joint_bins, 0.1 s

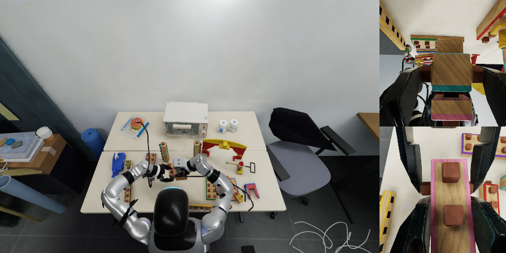R joints -79 -41 35 -5 29 58 69, 284 13 156, -4 70 -71, 100 6 0, 31. L joints -117 71 -115 -4 102 -7 50, 283 41 133, 4 -76 -65, 100 5 0, 57. Camera -111 -44 1030, 63 -2 -78, -2 -100 1

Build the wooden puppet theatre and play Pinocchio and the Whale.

129 128 128 127 128 128 127 54 127 128 128 128 127 129 128 138
